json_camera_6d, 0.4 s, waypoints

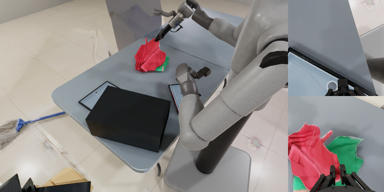R 81 -373 1211, -62 46 63, 16 -71 68, 9. L 289 2 1041, 40 35 85, 65 55 -53, 0. Camera 770, 0 -70 -72
{"right": {"position": [0.081, -0.373, 1.211], "rotation": [-0.765, -0.528, -0.368, 0.162, -0.711, 0.684], "gripper": 0.009}, "left": {"position": [0.289, 0.002, 1.041], "rotation": [0.648, -0.762, 0.002, 0.646, 0.548, -0.532], "gripper": 0.000}}

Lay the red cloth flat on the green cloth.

{"right": {"position": [0.095, -0.374, 1.311], "rotation": [-0.755, -0.547, -0.360, 0.187, -0.708, 0.681], "gripper": 0.000}, "left": {"position": [0.289, 0.002, 1.041], "rotation": [0.648, -0.762, 0.001, 0.646, 0.548, -0.532], "gripper": 0.000}}
